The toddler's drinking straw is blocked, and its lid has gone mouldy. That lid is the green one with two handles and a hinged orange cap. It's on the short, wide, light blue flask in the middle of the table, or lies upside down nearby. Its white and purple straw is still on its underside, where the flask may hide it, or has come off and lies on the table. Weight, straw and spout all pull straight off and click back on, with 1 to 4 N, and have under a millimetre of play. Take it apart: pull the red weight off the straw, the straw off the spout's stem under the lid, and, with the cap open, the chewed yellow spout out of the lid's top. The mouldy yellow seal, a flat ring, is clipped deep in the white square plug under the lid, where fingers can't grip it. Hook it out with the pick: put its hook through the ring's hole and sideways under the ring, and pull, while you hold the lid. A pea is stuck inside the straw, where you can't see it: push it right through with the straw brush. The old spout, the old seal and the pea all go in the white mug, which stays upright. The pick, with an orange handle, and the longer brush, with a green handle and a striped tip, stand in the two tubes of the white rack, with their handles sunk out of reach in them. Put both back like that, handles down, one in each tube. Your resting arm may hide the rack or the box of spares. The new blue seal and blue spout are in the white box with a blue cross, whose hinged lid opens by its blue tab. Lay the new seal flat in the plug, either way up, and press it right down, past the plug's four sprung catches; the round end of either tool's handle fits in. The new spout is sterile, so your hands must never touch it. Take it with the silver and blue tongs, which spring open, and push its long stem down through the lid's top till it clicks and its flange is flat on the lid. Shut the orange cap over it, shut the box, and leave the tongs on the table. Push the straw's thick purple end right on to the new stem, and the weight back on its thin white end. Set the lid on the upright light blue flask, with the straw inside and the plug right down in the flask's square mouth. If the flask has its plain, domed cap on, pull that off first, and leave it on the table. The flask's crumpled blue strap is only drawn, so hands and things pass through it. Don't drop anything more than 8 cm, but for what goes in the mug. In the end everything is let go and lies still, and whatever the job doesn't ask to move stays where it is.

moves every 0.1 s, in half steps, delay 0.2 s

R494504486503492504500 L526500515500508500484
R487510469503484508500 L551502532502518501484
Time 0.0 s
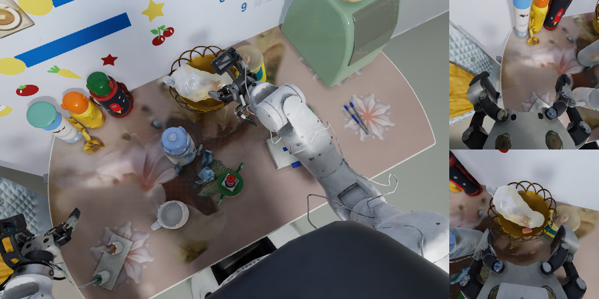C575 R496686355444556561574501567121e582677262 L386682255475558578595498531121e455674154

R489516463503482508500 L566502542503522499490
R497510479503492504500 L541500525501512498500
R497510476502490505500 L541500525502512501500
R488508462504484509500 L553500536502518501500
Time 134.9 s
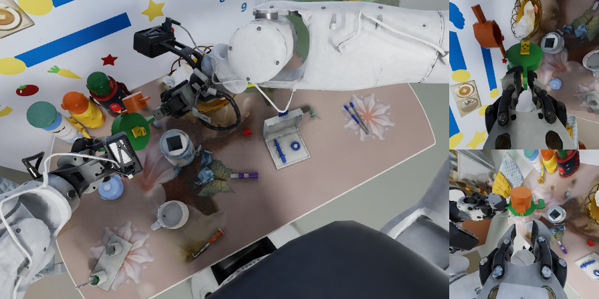C575 R465627303424564491540558571030e588570293 L440637291521568570533562429009e428550178

R498516490503504504500 L513496509499498493493e491508504
R497514492503504504500 L512498508499498493493e489508504
R496514494503504504500 L512498506497498492493
R497516496504504502500 L512496508498498495493
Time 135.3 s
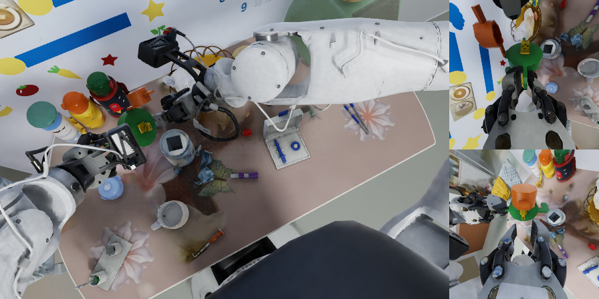C575 R464630302421561496541557571029e589571294 L444636292524568569539559429009e427551180

R499516497504504502500 L512496508498498495493
R499512497 L506498505
R501508498
R502504501
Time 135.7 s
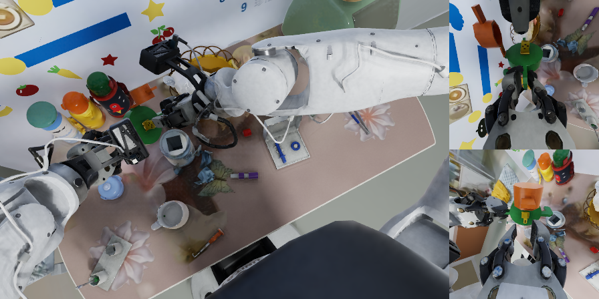C575 R463632301420559500541556572029e589572294 L446636293526568568542556428009e427551180

R502504501
R502504501
R502504501
R502504501
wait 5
R489508499499504502500
R482516500499506502500
R481518493498504499500
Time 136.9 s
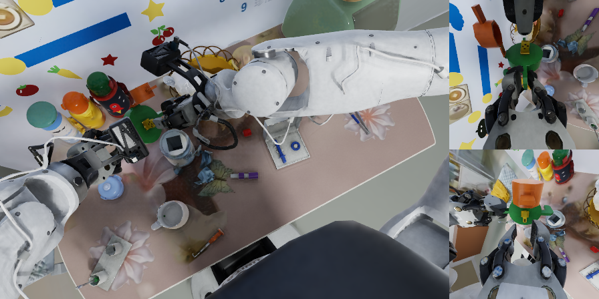C575 R463632301420559501542556571029e589572295 L446636294526568568542555428009e427551181

R488508494
R487504498
R488504501500502500500
R487508498
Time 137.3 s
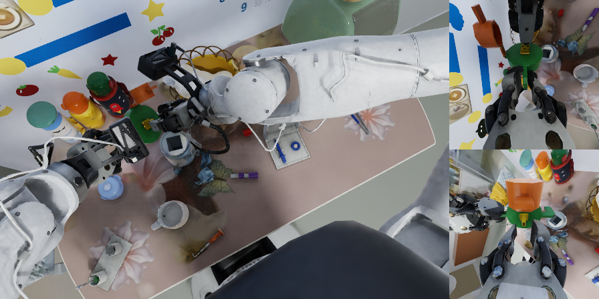C575 R461635301420560502544557570029e586572296 L446636294526568568542555428009e427551181

R487506498
R487504498
R487504498
R492502498499500502471
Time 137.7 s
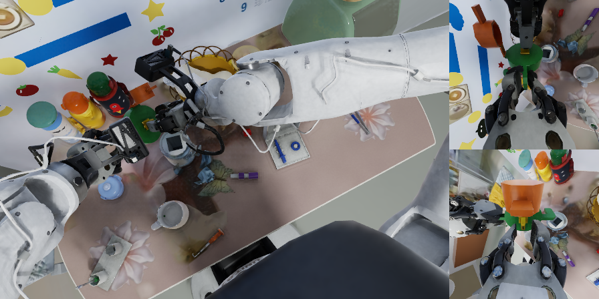C575 R459637301420560503545557569029e584573296 L446636294526568568542555428009e427551181

R496498500499500502471
R496496498499500502484
R496496498502500501492
R498496499502500501492
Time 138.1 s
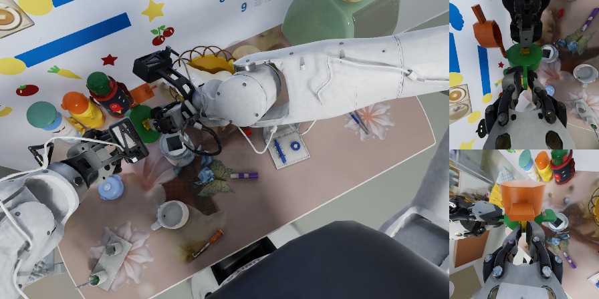C575 R458638301420560503545557569008e582573297 L446636294526568568542555428009e427551181

R498496499500500500492
R498496499
R498496499
R498496499
R498496499
R498496499
R498496499
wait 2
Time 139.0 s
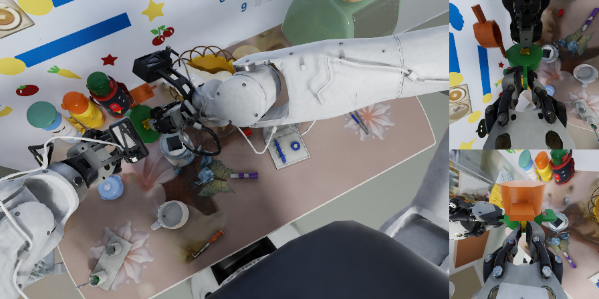C575 R458638301420560503545557568008e583573297 L446636294526568568542555428009e427551181

hold
R505492498
R512488499
R523478498
R533474497 L495506497
R541466498 L490508497
R548466502 L496504500
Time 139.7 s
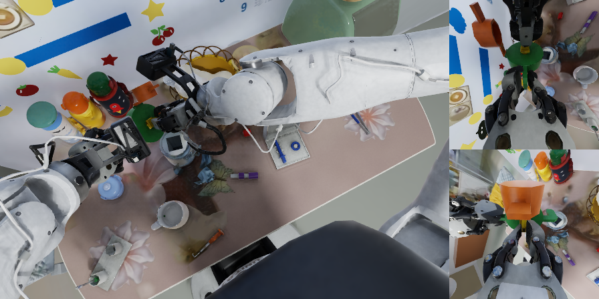C575 R461635301420560503545557569008e586572295 L447635294527568569542556428009e427551181

R552470499
R551474497501498498492
R545502482504492493492
R539526472505488489492
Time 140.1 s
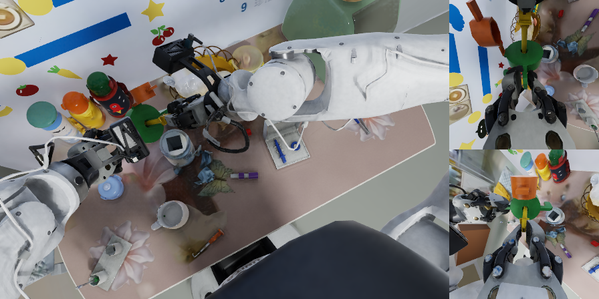C575 R470628300420559502544557569008e596572292 L446636294526568568542556428009e427551181

R531552462503484486492
R520562461503482486492
R515566461503482486492
R517570457504482484492
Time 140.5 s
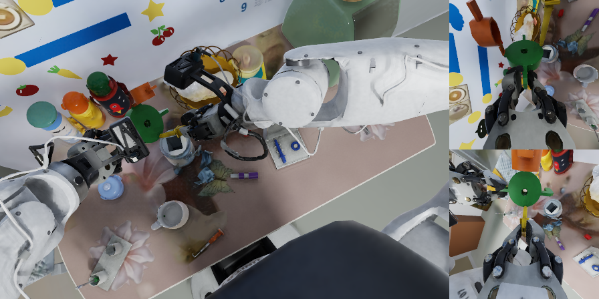C575 R476632294424565497541551575008e600572291 L446636294526568568542555428009e427551181

R517570457504482484492
R518572455503480486492e476510517
R514548473501488489492e487512513
R511546470500488491492
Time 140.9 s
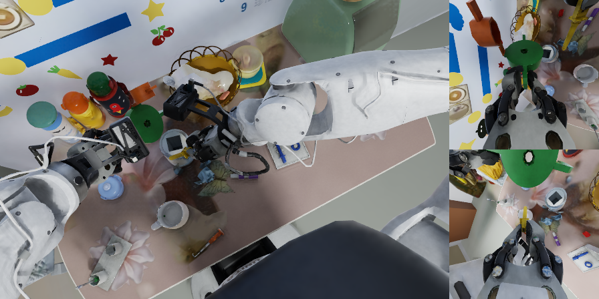C575 R478645286431572490535545582008e596572292 L446636294526568568542555428009e427551181

R508554462503484490492
R513570453505480487492
R510546471502488492492
R501546471501490494492
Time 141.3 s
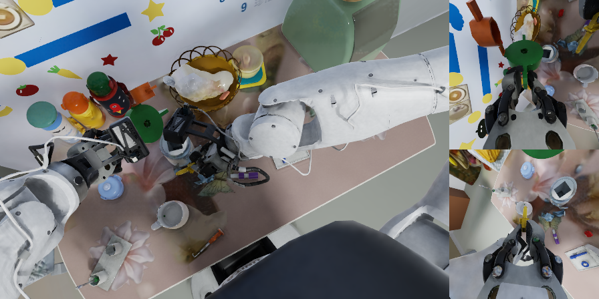C575 R480654279437576485528541587008e591573295 L446636294526568568542555428009e427551181

R490556466502486492492
R490564457503482490492
R476558463502482492492
R464556464502482492492
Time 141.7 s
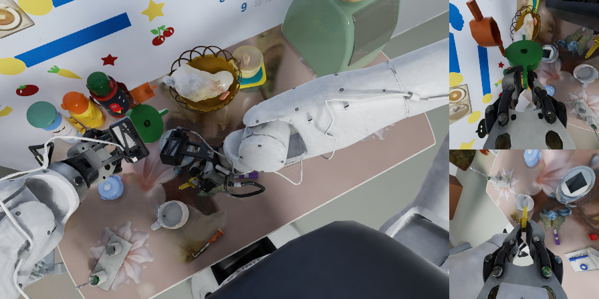C575 R479663272442579481521537590008e581573297 L446636294526568568542555428009e427551181

R458554468503484495492
R458554468503484495492e419532509
R459554470502484492492e423536506
R464548473502486492492
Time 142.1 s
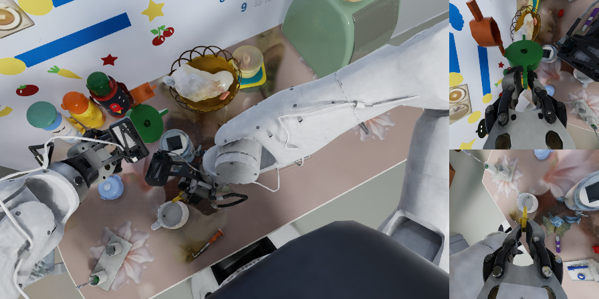C575 R471673266448582476511535593008e566576298 L446636294526568568542555428009e427551181

R474534480500490496492
R483532485502492496492
R488532489502494496492
R492530489500494496492
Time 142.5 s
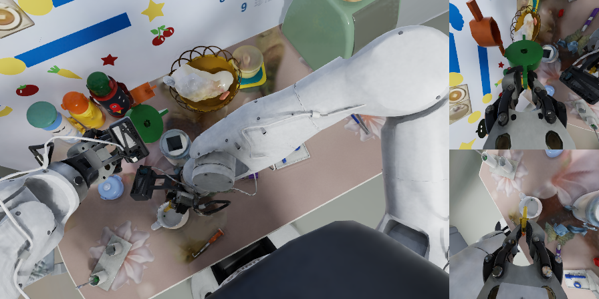C575 R464680261453584473504533594008e554580298 L446636294526568568542555428009e427551181

R495524493500496496492
R496522496
R496520496502498496492
R497520496
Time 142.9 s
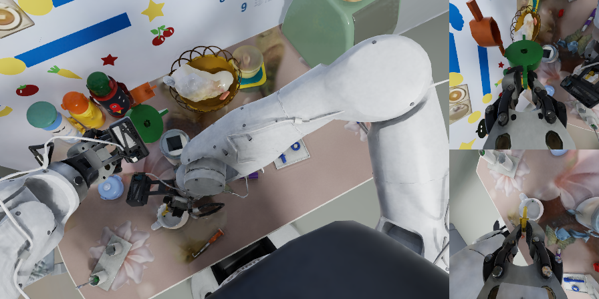C575 R462685259456585471501532595008e549583297 L446636294526568568542555428009e427551181

R498518495501496498492
R497518496
R501516498
R504512500
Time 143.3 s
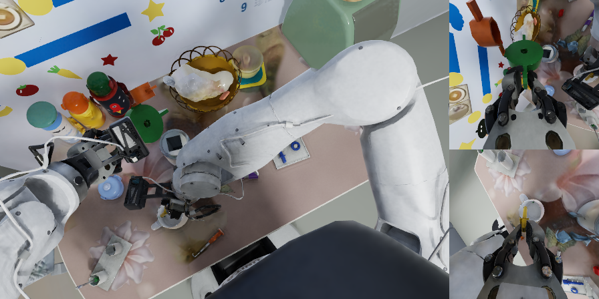C575 R460687258457585471499532595008e546584297 L446636294526568568542555428009e427551181

R504508502
R504506502
R506508501
R506508501
R506508501
R506506501
R506506501
R506508501
R506508501
R506506501
R506506501
R506508501
R505508503
R505506503
R506506501
R506506501
R504506502
R504506502
R505506503
R506508501
R506506501
R506506501
R506506501
R504506500
R504524500
R504538502
R506540501
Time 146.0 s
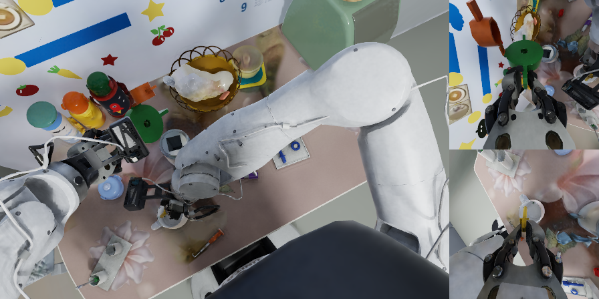C575 R460688258457585471499532595008e545585297 L446636294526568568542555428009e427551181

R504524500
R504520500
R502522501
R504524502
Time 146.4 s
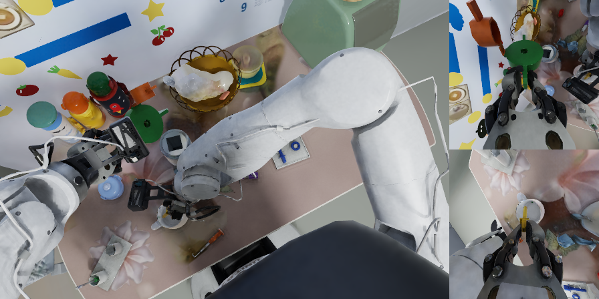C575 R460694258457586471499532595008e543588297 L446636294526568568542555428009e427551181

R504520502
R504520502
R503520499
R503518499
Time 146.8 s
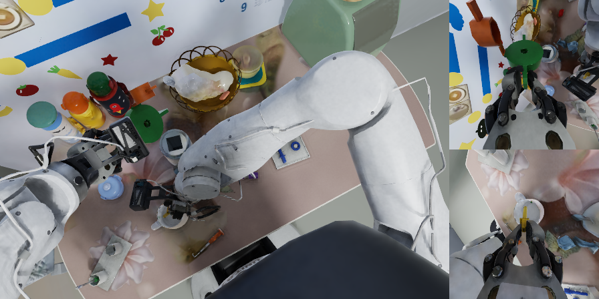C575 R460697258457586471499532595008e542590297 L446636294526568568542555428009e427551181

R503512499501500498518
R504508502501500498518
R504504502501500498515
R504504502
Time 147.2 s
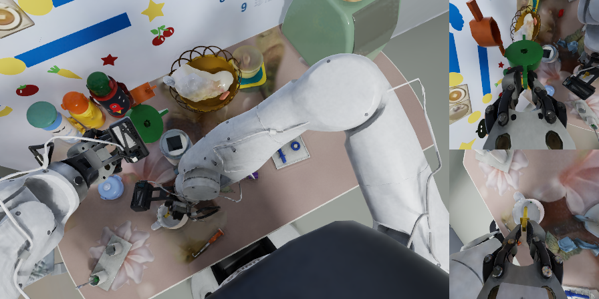C575 R460699257457586471499531595016e541592297 L446636294526568568542555428009e427551181

R504504502
R502504501
R502504501
R502504501
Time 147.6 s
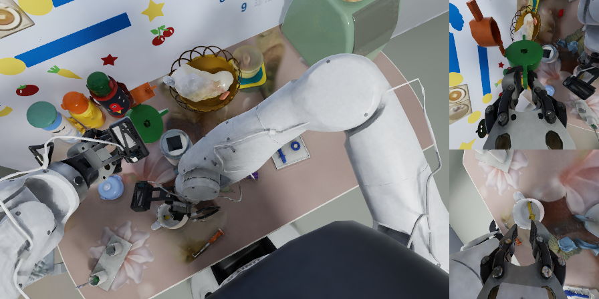C575 R460699258457586471499531595025e541592297 L446636294526568568542555428009e427551181

R502504501
R502504501
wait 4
R508482497500496500506
R512466495502492501506
R522474488505482503500
R531492482510474503500
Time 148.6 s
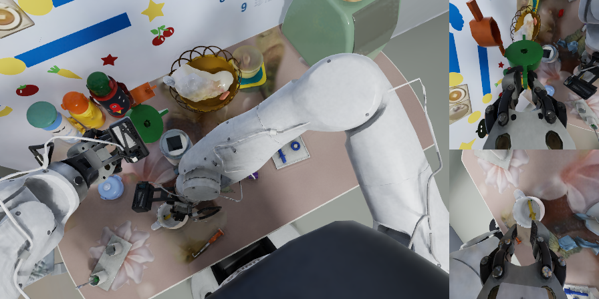C575 R461698257459586471498531595029e541591297 L446636294526568568542555428009e427551181

R544512480513468502500
R545518478513466505500
R546524476513466505500
R544524475513466505500
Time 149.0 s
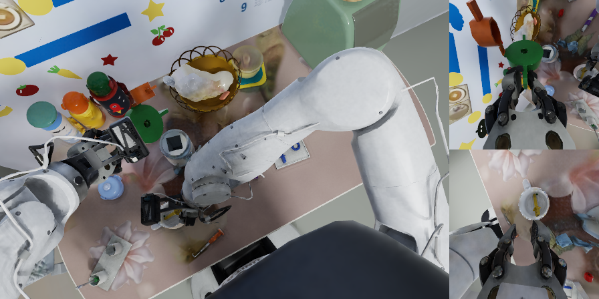C575 R468698254462588470479524595031e542587296 L446636294526568568542555428009e427551181

R546532472513466505500e490506497
R548538468513466505500e486512497
R550546463510468503500
R545544464508472502500
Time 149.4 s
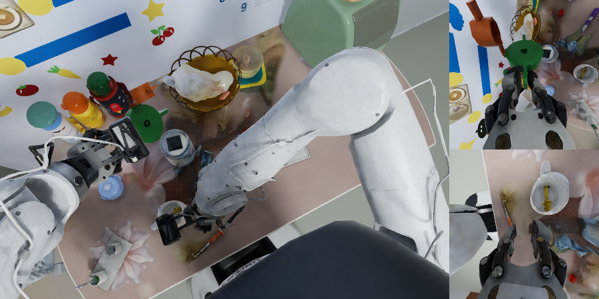C575 R476703249466589470455512589031e540586295 L446636294526568568542555428009e427551181

R538538470508478502500
R531530475506484501500
R526526480504486500500
R520520483504490500500
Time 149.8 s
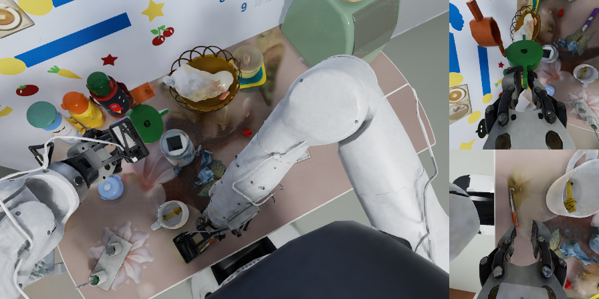C575 R484712243469591471440505580031e535589293 L446636294526568568542555428009e427551181

R516516486504492500500
R515512488502492501500
R513512488502494501500
R512510490502494501500
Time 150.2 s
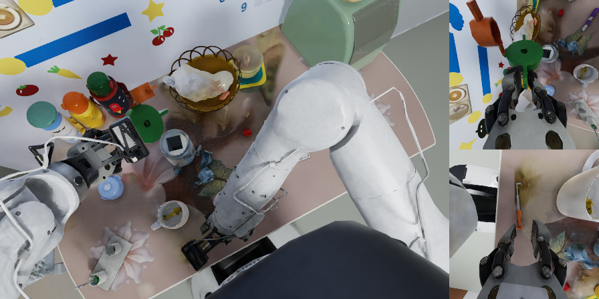C575 R488715240471591472435502576031e532591291 L446636294526568568542555428009e427551181

R512510490502494501500
R511510492502494501500
R509508491
R504502496
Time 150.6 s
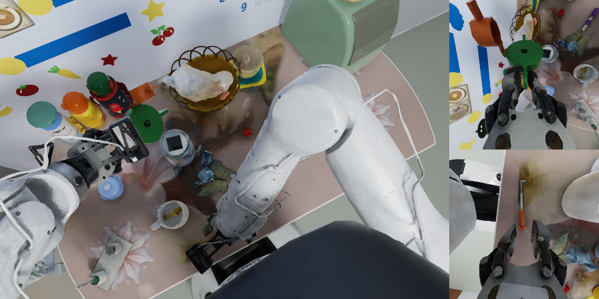C575 R490718239471592473432500573031e531592291 L446636294526568568542555428009e427551181

hold
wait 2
R495516493
R492530489
R490534488
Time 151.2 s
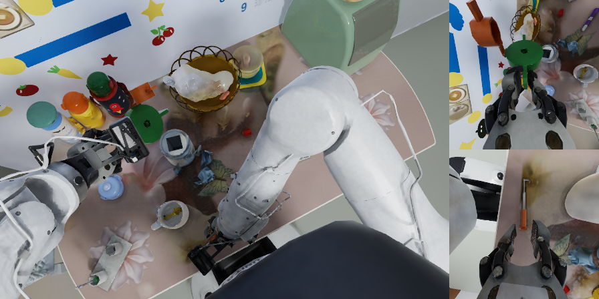C575 R490719238472592472431500572031e530593290 L446636294526568568542555428009e427551181

R495520493
R494516495
R493516496
R494516495e501526507
